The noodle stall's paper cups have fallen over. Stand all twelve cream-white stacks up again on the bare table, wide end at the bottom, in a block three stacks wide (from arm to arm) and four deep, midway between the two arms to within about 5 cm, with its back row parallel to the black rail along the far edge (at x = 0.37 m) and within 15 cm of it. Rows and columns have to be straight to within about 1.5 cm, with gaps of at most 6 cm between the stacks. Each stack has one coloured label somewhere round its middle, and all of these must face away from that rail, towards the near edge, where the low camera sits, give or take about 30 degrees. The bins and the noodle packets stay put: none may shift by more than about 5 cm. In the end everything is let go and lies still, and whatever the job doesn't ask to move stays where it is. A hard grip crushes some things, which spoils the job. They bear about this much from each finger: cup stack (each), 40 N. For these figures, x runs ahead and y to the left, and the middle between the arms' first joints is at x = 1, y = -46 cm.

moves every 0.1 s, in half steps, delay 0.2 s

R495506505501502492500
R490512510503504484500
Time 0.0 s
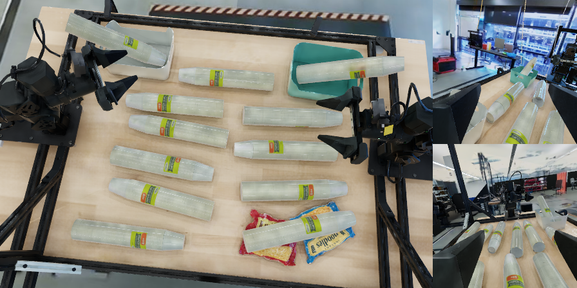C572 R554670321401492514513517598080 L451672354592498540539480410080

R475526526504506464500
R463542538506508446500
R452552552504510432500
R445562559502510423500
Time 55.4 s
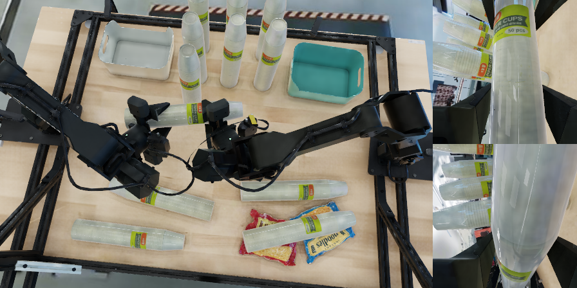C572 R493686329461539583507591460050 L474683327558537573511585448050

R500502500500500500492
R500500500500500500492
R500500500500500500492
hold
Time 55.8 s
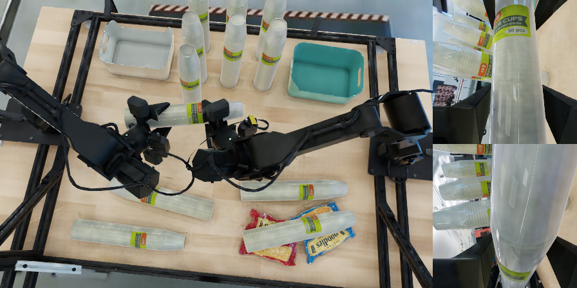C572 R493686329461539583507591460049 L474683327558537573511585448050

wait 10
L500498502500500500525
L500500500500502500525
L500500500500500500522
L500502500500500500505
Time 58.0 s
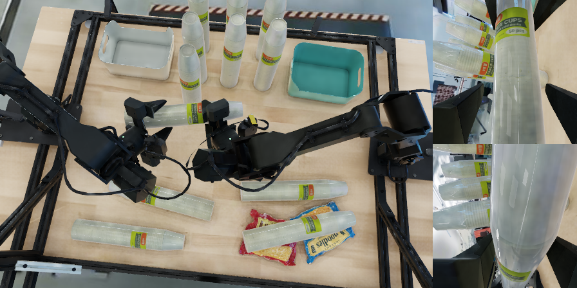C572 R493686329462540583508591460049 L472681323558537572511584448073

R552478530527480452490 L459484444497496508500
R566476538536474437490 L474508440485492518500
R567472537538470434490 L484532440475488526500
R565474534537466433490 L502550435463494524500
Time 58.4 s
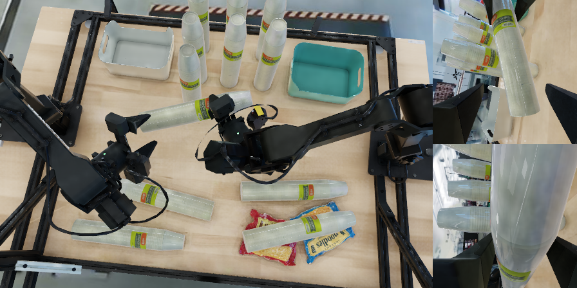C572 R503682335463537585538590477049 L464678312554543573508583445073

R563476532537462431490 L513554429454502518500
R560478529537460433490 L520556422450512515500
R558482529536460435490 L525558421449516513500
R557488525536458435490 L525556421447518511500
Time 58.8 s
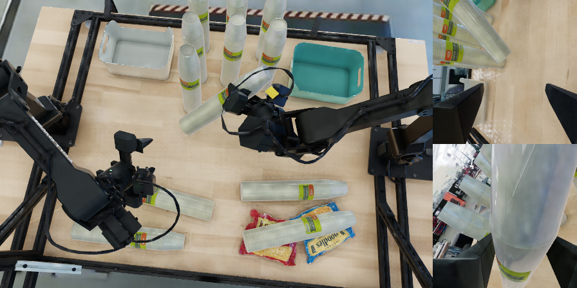C572 R517676343457534584577563513049 L465690299545570556497564423073

R553490522534454437490 L525552417446520508500
R546494516530458447490 L523542427454518506500
R540498513526464456490 L520534436460516505500
R527500507518476471490 L514520456473512503500
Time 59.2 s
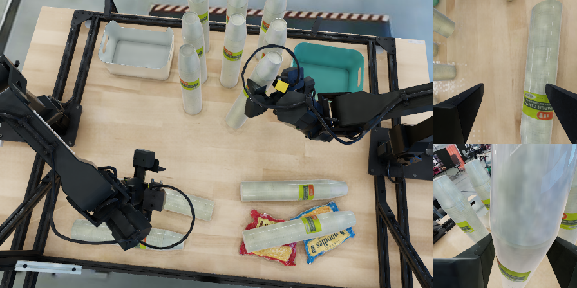C572 R527673348448536577585519549049 L470700283544587522483533407073

R517500505512484480490 L507514471481508503500
R506500501506492491490 L504506489492504501500
L501504496
hold
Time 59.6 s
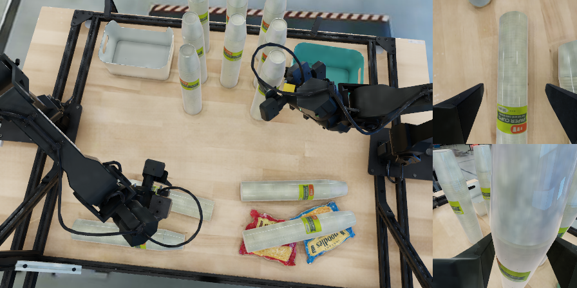C572 R531672349444538573580502560049 L472704277543590507478519404073

hold
hold
R498508498 L503522505500500500492
R498516500500500502490 L504546511500500500492
R498524498 L506562513500502500494
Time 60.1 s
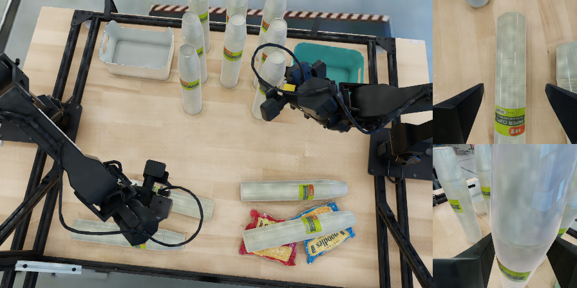C572 R531672349443538573580502560049 L472705277544590507477519404071

R500526500 L506564513
R500520500 L504548509
R500512500 L501528504
R500506500 L500512500
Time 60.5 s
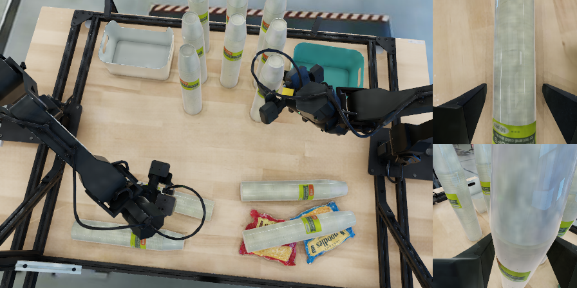C572 R531677349443537573580503560049 L473717280543590507477519405065

L500504500
hold
hold
hold
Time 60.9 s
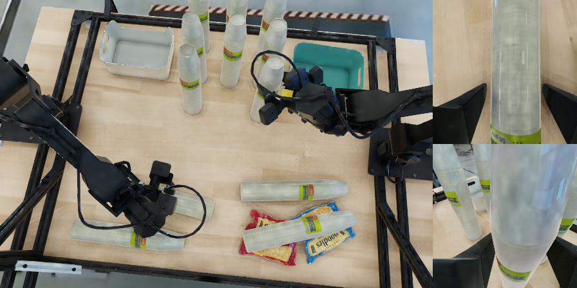C572 R531677349443537573580503560049 L473718280543590507477519405065

R498502500500500500525 L500500500500500500460
R500500500500500500525 L500500500500498500460
R500500500500500500519 L500502500500500500460
L500500498500500500460
L500498498500500500460
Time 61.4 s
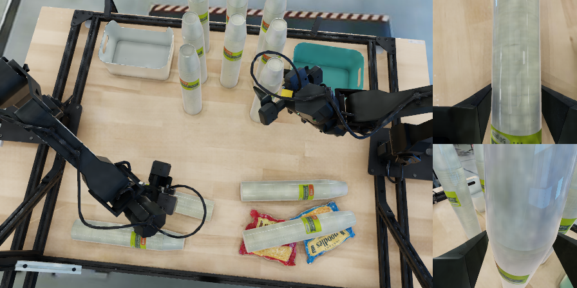C572 R531678349443537573580503560072 L473718280543590507477519405046

L500500500500500500460
L500500500500500500460
R510494488 L500484500
R518488477 L500466500
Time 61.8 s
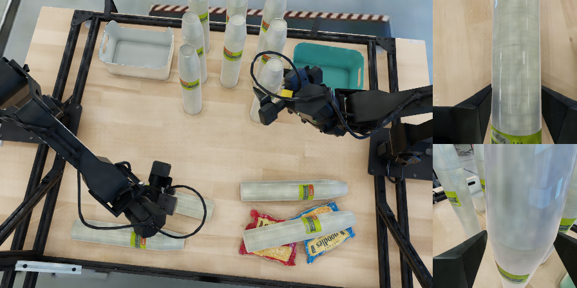C572 R531678349443537573580503560073 L473718280543590507477519405046

R536476458 L506438511510506502490
R547470445 L510424524520512504490
R539478440497494495500 L524432555541526511490
R529488442495490493500 L532454579558538519490
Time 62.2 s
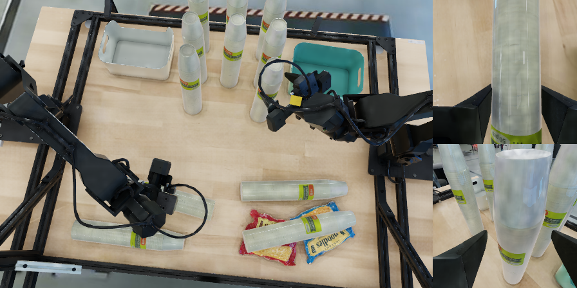C572 R537673341443537573579503561073 L474708282542590511473524407046

R518512426493478484500 L542466591567544522490
R513528409488466477500 L545470589569544525490
R510538400485458473500 L549468588568542529490
R509540396485458471500 L551468589568542531490
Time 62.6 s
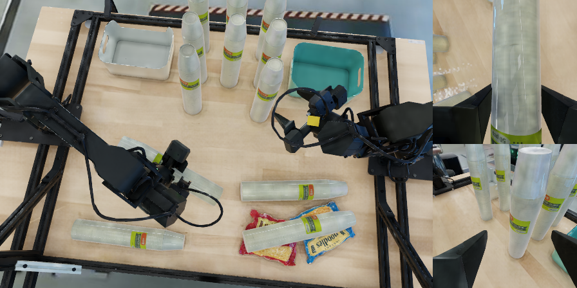C572 R541675326437547562570499571073 L482700298536586537444551435047

R511542392487456469500 L552468585567542535490
R514542391488456467500 L554466585567540537490
R518542387490454466500 L556468585568536541490
R521544384490452466500 L556468583568534541490
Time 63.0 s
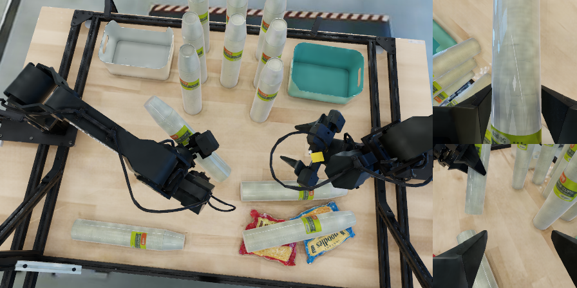C572 R542683305434566536545495589073 L492694315531571563418554481047

R527546375490448464500 L556476594561530546490
R532546368491446462500 L556478604557524547490
R534538380492450468500 L548486602543514542490
R531534398493456472500 L538494592532508536490
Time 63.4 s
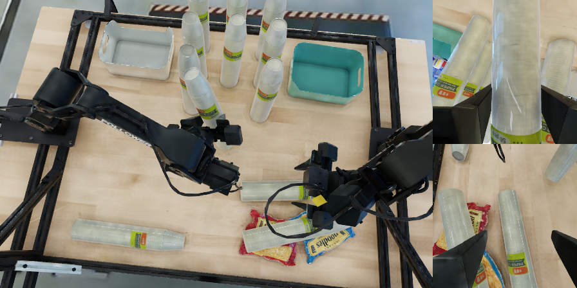C572 R546693280445583509509495599073 L503690333529550582405525518047

R520524433495470481500 L523500563518504524490
R514514456498480489500 L515498541512502514490
R506506481499490496500 L505498517505500507490
R501504494 L501500504
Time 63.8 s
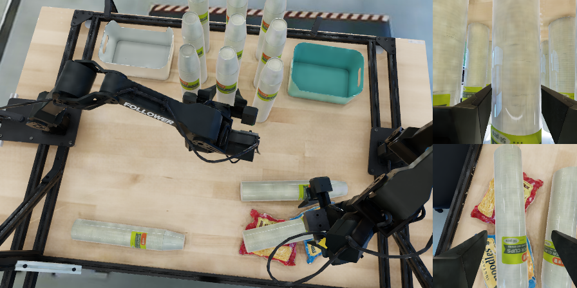C572 R550698264457590495486499599073 L509690347524541588403504525047

hold
hold
hold
hold
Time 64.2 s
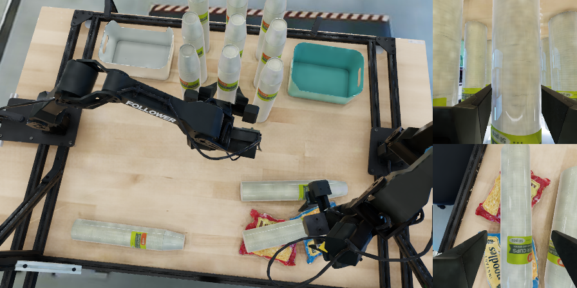C572 R550699263458590494484500599073 L509690348523541588403502525047

R500524500 L502508500
R498546500 L504516503
R498562502 L504524503
R500564502 L504528501
R500548500 L502520500
R502530500 L500512500
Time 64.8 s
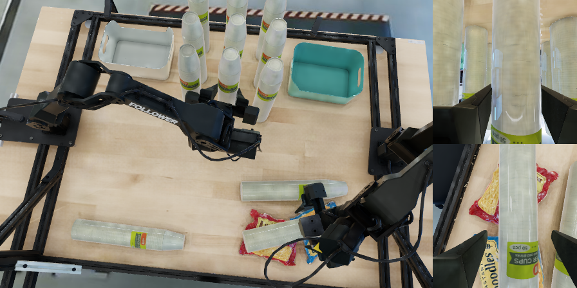C572 R550709263458590493484500599073 L510694348523541588403503524047

R500512500 L500504500
R502506500
hold
hold
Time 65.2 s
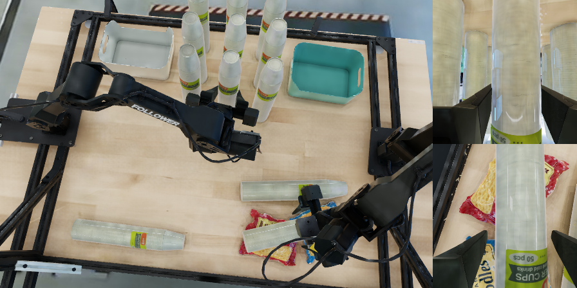C572 R550713263458590493484500599073 L510695348523541588403503524047

R500502500500500500460 L500500500500500500528
R500500500500500500460 L500500500500500500528
R500500502500500500460 L500502498500500500524
R500500500500500500460 L500500502500500500507
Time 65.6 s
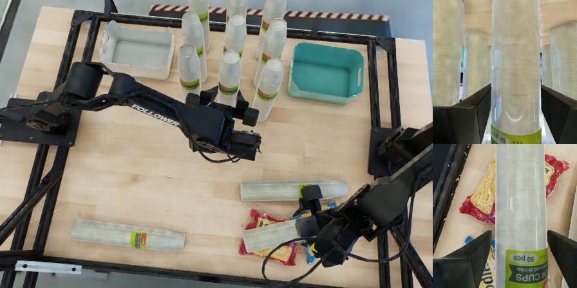C572 R550713263458590493484500599048 L510695348523541588403503524067

R500500500500500500460
R502500500500500500460
R500500500500500500460
R500484500 L495494485
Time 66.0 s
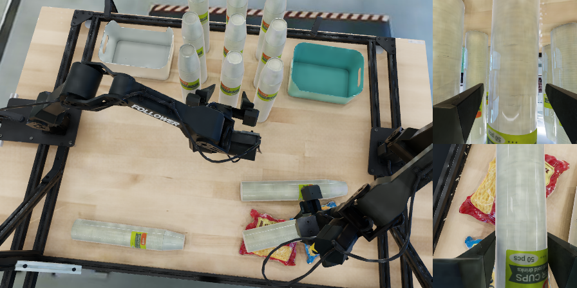C572 R550713263458590493484500599046 L510696348524541588403503525073

R498466500 L491488470
R496438513509494504490 L485478448
R491422527517490505490 L480470433
R483428560538474505490 L476478429491496496500
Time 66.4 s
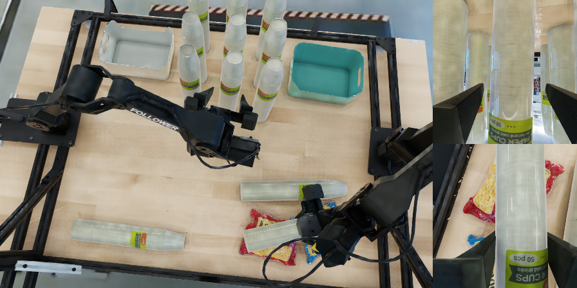C572 R550707264458590495483498599046 L508693343524541588403503525073

R474442587556462504490 L472494432481494492500
R471454602567456500490 L457514421459482482500
R469456602569458498490 L444528406442470475500
R468458598570458496490 L436534393434458470500
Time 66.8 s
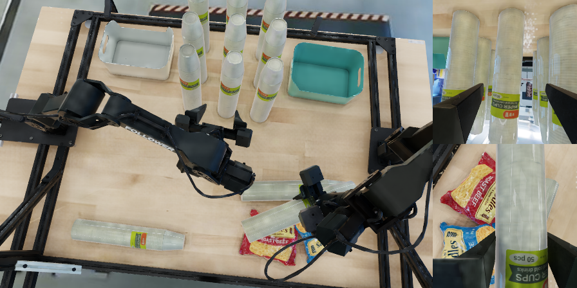C572 R545694279455588515461465585046 L503691328522550584402511519073

R468458596570460492490 L436532393436454472500
R469458590569460488490 L435528391440450475500
R470460588570462484490 L431526388441444477500
R469466580571464478490 L431524388447438480500
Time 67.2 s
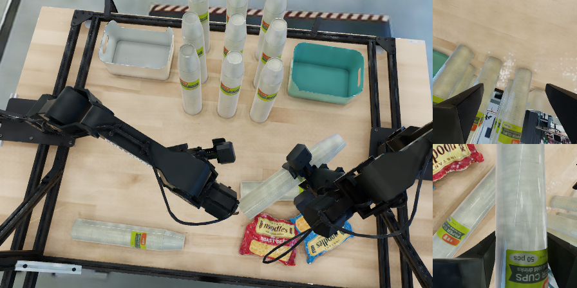C572 R538685298451577541439436546046 L490696306512579560407531478073

R470472574570466474490 L434520384449436480500
R470484564567466465490 L437518387452434483500
R472492556566468461490 L439518387453434487500
R471504546563468455490 L441516390457432492500
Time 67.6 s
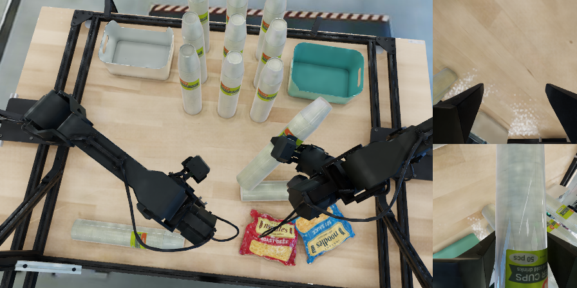C572 R532679312450561561421439496046 L476700284504594533433527431073

R472508542562470452490 L441516390458432494500
R476514532551474454490 L450514404466440496500
R479514527542480461490 L458514419474448499500
R485510516527488472490 L473510448482464501500
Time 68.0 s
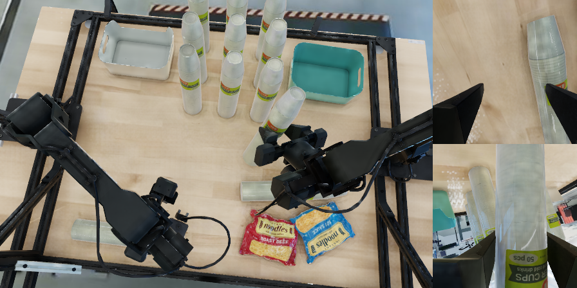C572 R526682320453548574412477459046 L465704263501600507474507404073

R490506510520492481490 L482506466487478502500
R495500505507496493490 L494502487496490501500
L499500496
hold
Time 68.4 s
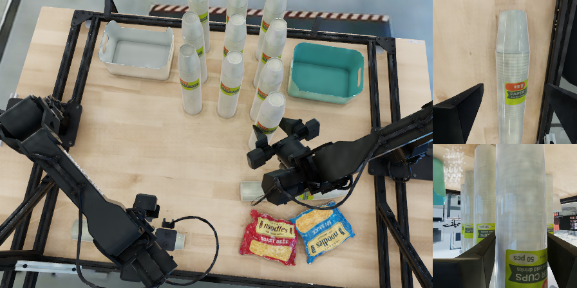C572 R524684322454545577413496451046 L461705256500600499491499400073

hold
hold
R500508498 L500524500
R498518498 L502548500
R500526498 L502566502
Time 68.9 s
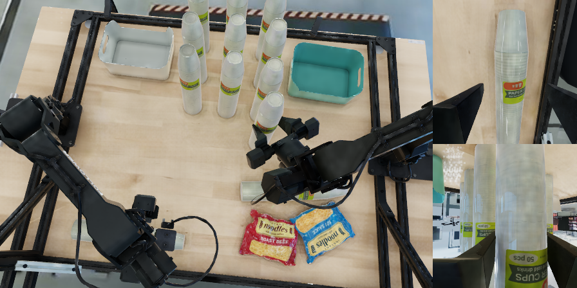C572 R524685322454545577413495451046 L461708256500600499492499400073

R498526498 L502568502500502500500
R500520498 L500550500
R500512500 L500530500
R500508500 L502510500
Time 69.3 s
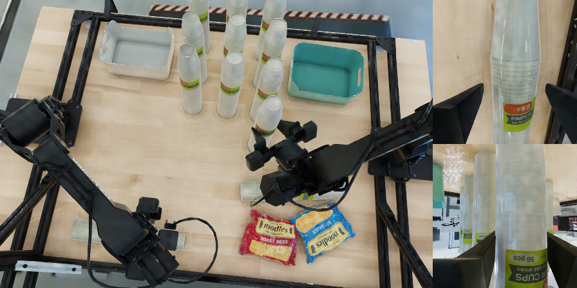C572 R524689322454545577413495451046 L461719256500600499491499400073

L500504502
hold
hold
hold
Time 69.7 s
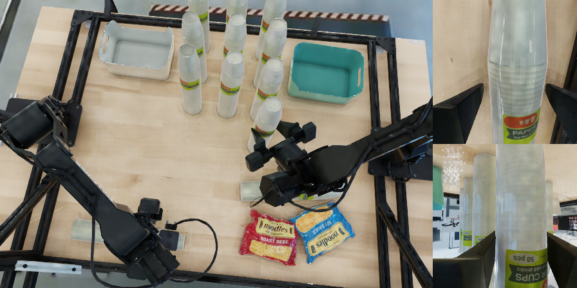C572 R524689322454544577413495451046 L461720256500600499491499400073

hold
R500500500500500500528 L500500500500500502460
R500500500500500500528 L500500498500500500460
R500500500500500500525 L500500500500500500460
R500500500500500500507 L500502500500500500460
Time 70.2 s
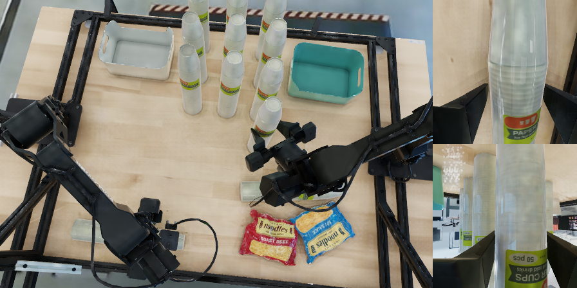C572 R524690322454544577413495451066 L461720256500600499491499400050

L500500500500500500460
L500500500500500500460
hold
R506494487 L500486502
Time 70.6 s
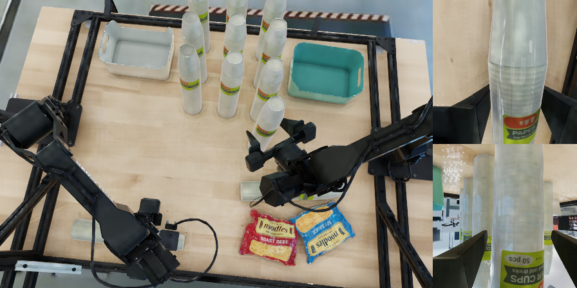C572 R524690322454544577413495451073 L461720256500600499491499400049

R513490476 L500470502
R525478454 L511438506501500492490
R535470439 L521414516503498486490
R533476441489504504500 L555408547505494462490
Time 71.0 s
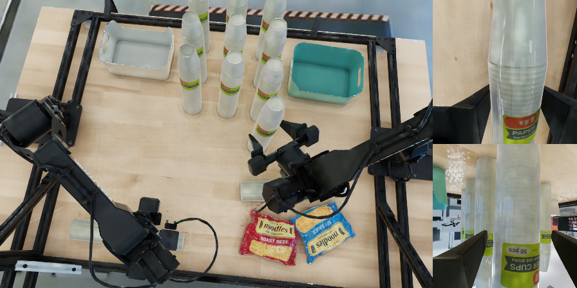C572 R526688317454545577413495451073 L461714257500600499491500400049

R529488454481512507500 L583414570508492443490
R521514463459528515500 L594422584512490435490
R520530467441542522500 L589428583512490435490
R516538470434554527500 L580432584511488437490
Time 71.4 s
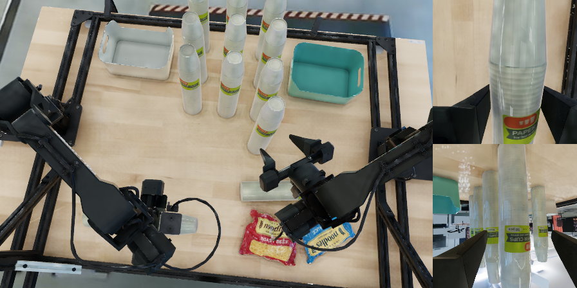C572 R533685307459552575410485460073 L475697269533594506496507400049

R514538470436556525500 L576434583513486439490
R512536470441560524500 L568438584513484441490
R512536468445562524500 L564440585512482443490
R508534467449566523500 L556448583512478445490
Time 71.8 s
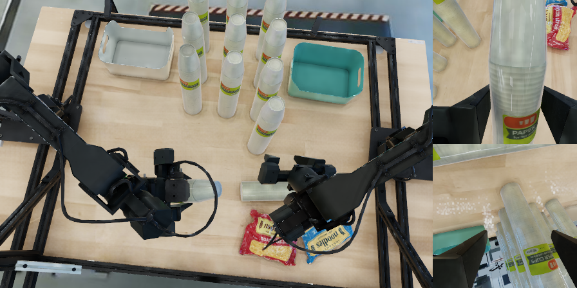C572 R536693301473577559409461510073 L491684285568571517509515402049

R508532467451570524500 L552450585510476445490
R504528466453572522500 L544458583510472447490
R504526466456572518500 L540464584507470448490
R503526464459576515500 L531474585507470450490
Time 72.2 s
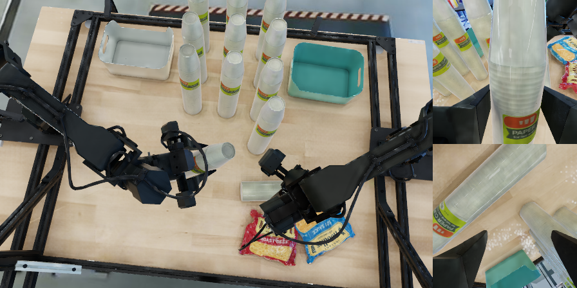C572 R538699296484590540434460563073 L501674302585540534530515406049

R503526464459578511500 L527480584505470452490
R502520468466570508500 L521486575501472460490
R503516474471562503500 L515490564500474465490
R503510482480542500500 L509496542500482476490
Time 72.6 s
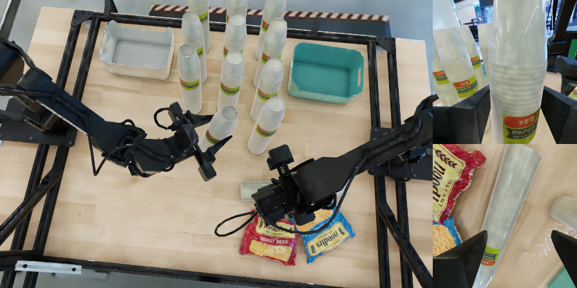C572 R540705290492597521480478596073 L507670319584510553553505415049

R502508488488526500500 L503496527501488484490
R499504494494512501500 L502496511499496492490
L501498504
hold
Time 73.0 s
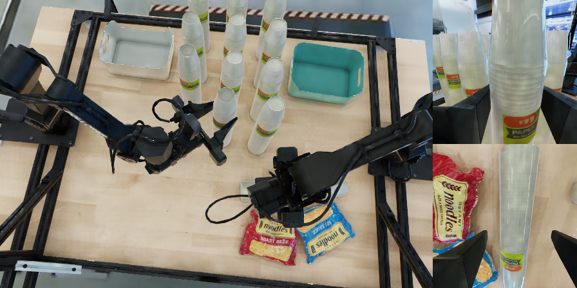C572 R541707288495599513501487599073 L508669325580499560560497420049

hold
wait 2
R499522504 L502508500
R499546508 L502518500
R500562510500502498500 L502526500
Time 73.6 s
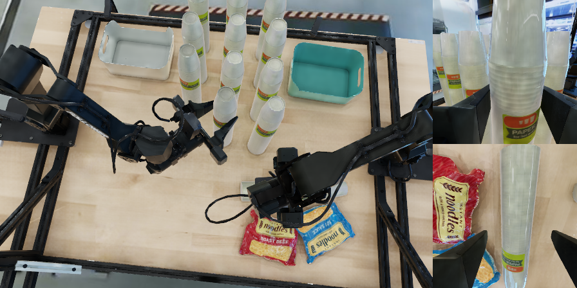C572 R541708288495599513501487599073 L508670325580500560560498420049

R499568508 L502526500
R499550506 L500520500
R501530504 L500512500
R500512502 L500506500
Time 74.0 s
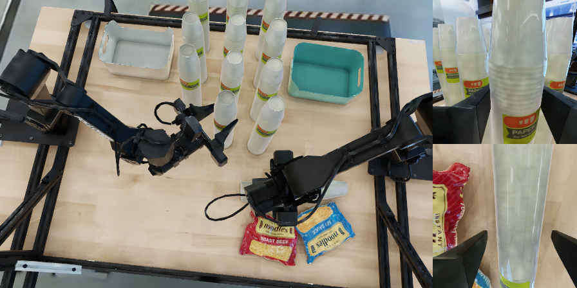C572 R541720289495599513503487599073 L508675325580499560560497420049

R502504500 L500504500
hold
hold
hold
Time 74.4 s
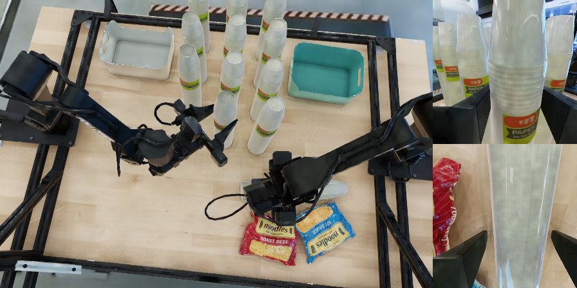C572 R541721290496599513502487599073 L508675325580499561560497420049

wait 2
R500502500502500500460 L500502500500500502526
R498500500500500500460 L500502500500500502526
R500500500500500500460 L500500500500500500522
R498500500500500500460 L500496500498500498506
R500500502500500500460
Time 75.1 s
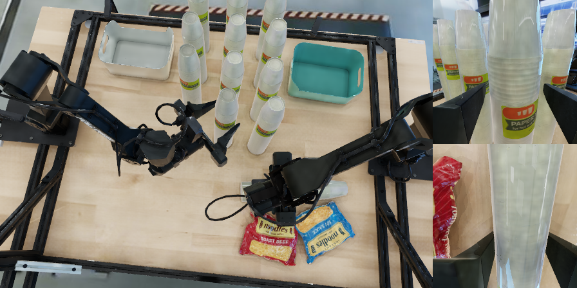C572 R541721289496599513502487599047 L508676325580500561561497420072

R500500500500500500460
R500500500500500500460
R501486506 L490498490
R499472514 L475500479
